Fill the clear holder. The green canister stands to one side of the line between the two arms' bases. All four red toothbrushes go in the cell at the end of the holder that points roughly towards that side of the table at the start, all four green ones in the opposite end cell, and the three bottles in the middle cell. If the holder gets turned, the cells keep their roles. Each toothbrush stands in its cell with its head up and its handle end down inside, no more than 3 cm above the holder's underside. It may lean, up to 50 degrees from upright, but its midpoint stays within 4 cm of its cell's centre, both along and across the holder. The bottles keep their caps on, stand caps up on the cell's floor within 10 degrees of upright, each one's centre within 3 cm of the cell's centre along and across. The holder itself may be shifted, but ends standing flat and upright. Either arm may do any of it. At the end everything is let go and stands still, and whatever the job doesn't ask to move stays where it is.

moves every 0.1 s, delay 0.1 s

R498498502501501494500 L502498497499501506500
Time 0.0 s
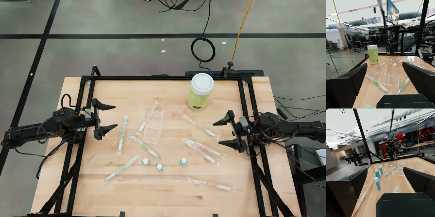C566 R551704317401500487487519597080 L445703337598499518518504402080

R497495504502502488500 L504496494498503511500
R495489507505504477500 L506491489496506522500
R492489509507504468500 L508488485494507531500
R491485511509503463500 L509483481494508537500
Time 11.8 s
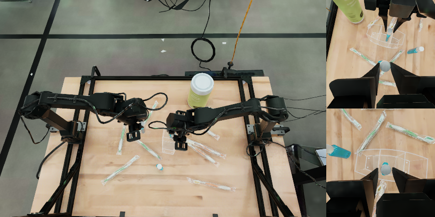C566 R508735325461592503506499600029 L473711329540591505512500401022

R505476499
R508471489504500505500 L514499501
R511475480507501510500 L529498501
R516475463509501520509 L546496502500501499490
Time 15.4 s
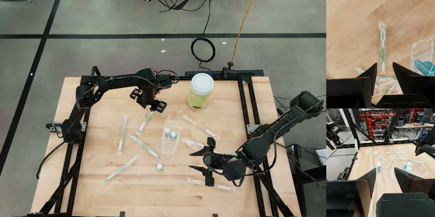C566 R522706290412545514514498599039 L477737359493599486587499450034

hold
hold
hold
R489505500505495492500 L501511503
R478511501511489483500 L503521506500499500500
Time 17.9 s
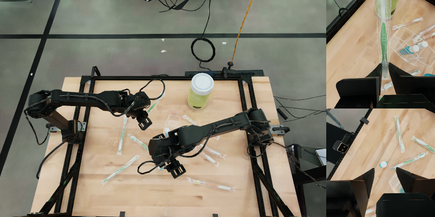C566 R493721290466592481450499587047 L476722345547586521550494413013

L497468480516513479490
L497478486511508486490
L499490495505503493490
L500497498
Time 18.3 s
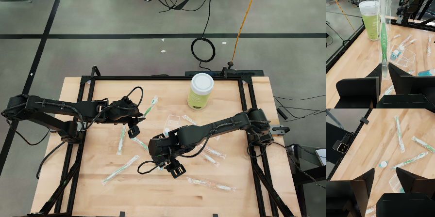C566 R493721290466592481450499587047 L474710338571566526534501406013

hold
hold
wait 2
R498510498500504501500 L498508504497499507490
R496521498500508500500 L497518507494497514490
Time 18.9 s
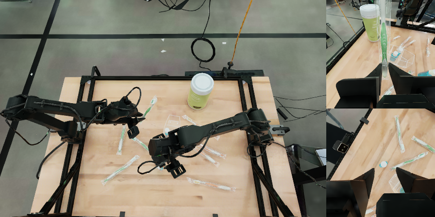C566 R493721290466592481451499587047 L474710338571566526534501406013

R495529497500509500500 L495532513488493525490
R494531497500507500500 L495541516483490532490
R495530497500504500500 L494545518479487535490
R495525498 L493545517478485534490
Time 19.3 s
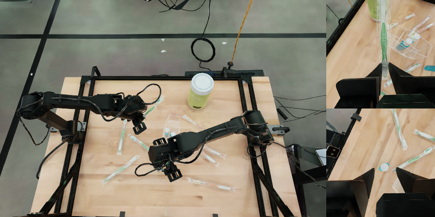C566 R491732289464592485460499592047 L473724344540590518544499410013

R497513499500501500460 L493544517478483533490
R499505500500501500460 L494545517478482532490
R500501500501500500466 L496543511484487522490
R500501501500500500479 L498541505491492512490
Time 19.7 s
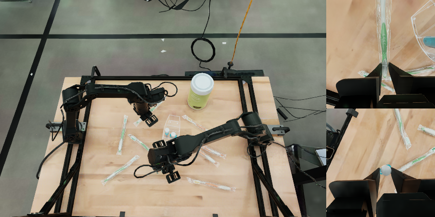C566 R490737288464592485461499592022 L470742350494600494564499423013

R500500500500500500479 L500531501497497504490
R500499500500500500479 L501520501
R500486502 L500509500
R501471502 L500504500
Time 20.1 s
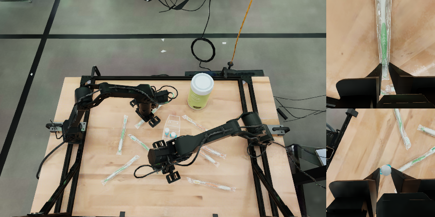C566 R491736289464592486461499592022 L470753351488599489567500426013

R506453512501496499490 L500501500500500500518
R510443522502492498490 L500500500500500500518
R514446532502489498490 L500500500500500500515
R517455537502487498490
